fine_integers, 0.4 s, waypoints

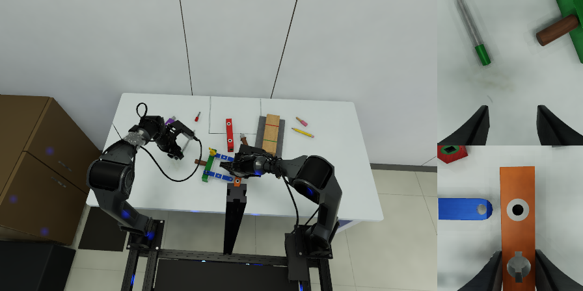R 251 -42 46, 28 -4 -96, -23 -97 -3, 26. L 288 228 118, 0 -14 -99, -67 -74 10, 41. Camera -179 21 1016, 49 3 -87, 4 -100 -1
25083,-4214,4603,30826,-3646,4554,2592,28839,22834,11848,28093,-10710,837,4141

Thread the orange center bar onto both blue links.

25084,-4215,4604,30826,-3644,4556,0,30113,21745,11004,28517,-5577,336,4176
